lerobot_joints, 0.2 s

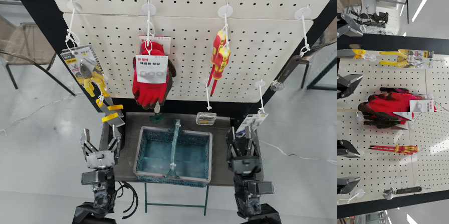R joints -6 -9 17 -98 -8 -11 -10, 579 -131 413, 93 15 34, 16 -99 -2, 41. L joints 2 10 -4 -107 8 -1 19, 560 290 393, 94 23 24, 22 -97 4, 80. Camera 302 54 1060, 44 4 -90, 9 -100 -1
{"right_j1.pos": -5.7, "right_j2.pos": -8.9, "right_j3.pos": 17.0, "right_j4.pos": -97.8, "right_j5.pos": -7.6, "right_j6.pos": -10.9, "right_j7.pos": -9.8, "right_grip.pos": 39, "left_j1.pos": 2.3, "left_j2.pos": 10.3, "left_j3.pos": -3.8, "left_j4.pos": -107.1, "left_j5.pos": 7.8, "left_j6.pos": -0.8, "left_j7.pos": 19.3, "left_grip.pos": 75}

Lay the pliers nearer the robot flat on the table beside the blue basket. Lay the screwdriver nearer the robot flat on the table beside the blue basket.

{"right_j1.pos": -11.8, "right_j2.pos": -8.6, "right_j3.pos": 22.5, "right_j4.pos": -95.7, "right_j5.pos": -7.3, "right_j6.pos": -13.7, "right_j7.pos": -11.6, "right_grip.pos": 37, "left_j1.pos": -2.2, "left_j2.pos": 15.2, "left_j3.pos": -8.7, "left_j4.pos": -109.8, "left_j5.pos": 8.6, "left_j6.pos": 2.5, "left_j7.pos": 27.5, "left_grip.pos": 75}
